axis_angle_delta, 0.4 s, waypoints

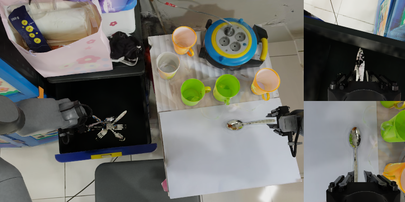R 346 -440 345, 22 9 -97, 97 5 23, 26. L 417 245 69, 0 0 -100, 95 32 0, 26. Camera 160 -29 1373, 26 -2 -97, -6 -100 0

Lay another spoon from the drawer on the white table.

right position: 0.0 0.0 0.0; gripper: 2.6
left position: -0.2 0.8 0.2; rotation: -0.76 -0.23 -0.61 0.3; gripper: 2.8
